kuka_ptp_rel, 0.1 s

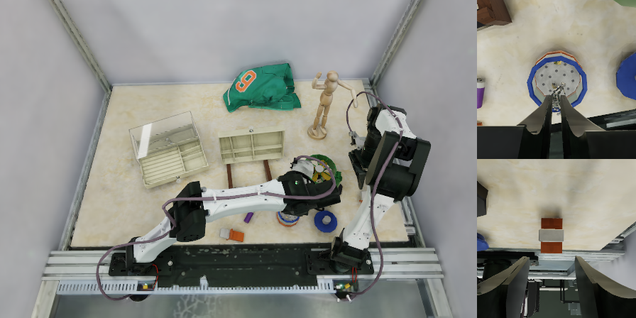R joints -19 113 83 -77 7 -23, 237 -426 68, -32 -2 -95, 8 -100 -1, 47. L joints -78 133 124 -68 -29 -63, 156 -162 97, 51 -10 -86, -20 -98 -1, 8. Camera -165 -23 952, 50 2 -87, 0 -100 -3

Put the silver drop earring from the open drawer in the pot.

R: GRIP(47.9)
L: PTP_REL {A1 0.02, A2 -0.17, A3 -1.62, A4 1.01, A5 0.00, A6 0.03}
L: GRIP(0.0)
